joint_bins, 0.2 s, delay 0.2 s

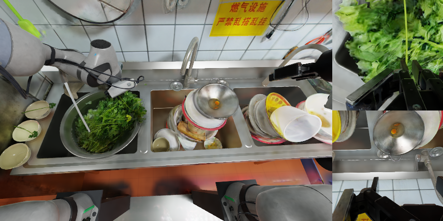R joints -1 -64 -8 -159 -4 127 -5, 353 -404 634, 51 2 -86, -1 100 1, 88. L joints 7 22 -22 -124 22 143 -67, 547 228 291, 2 8 -100, -59 80 5, 15. Camera 74 -3 937, 50 -6 -87, -6 -100 3

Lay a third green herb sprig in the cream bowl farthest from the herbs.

128 128 128 128 128 128 128 255 128 128 128 128 128 128 128 42
